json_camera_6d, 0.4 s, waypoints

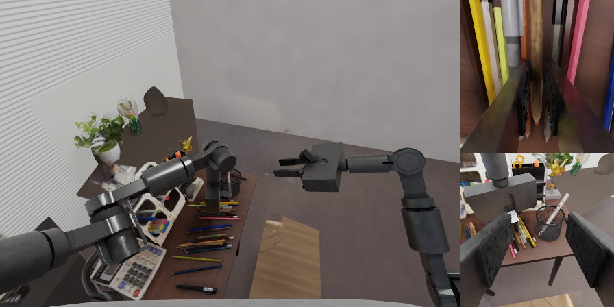R 160 45 695, -80 8 60, 45 -59 68, 45. L -57 220 860, 0 76 65, 0 65 -76, 11. Base. Camera 746, 0 -76 -65
{"right": {"position": [0.160, 0.045, 0.695], "rotation": [-0.406, -0.807, -0.430, 0.447, -0.585, 0.676], "gripper": 0.045}, "left": {"position": [-0.057, 0.220, 0.860], "rotation": [1.000, -0.002, -0.001, 0.000, 0.654, -0.756], "gripper": 0.011}, "base": [0.000, 0.000, 0.000]}

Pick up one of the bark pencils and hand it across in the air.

{"right": {"position": [0.160, 0.045, 0.694], "rotation": [-0.405, -0.807, -0.430, 0.448, -0.585, 0.676], "gripper": 0.045}, "left": {"position": [-0.057, 0.220, 0.860], "rotation": [1.000, -0.002, -0.003, -0.001, 0.655, -0.755], "gripper": 0.001}, "base": [0.000, 0.000, 0.000]}
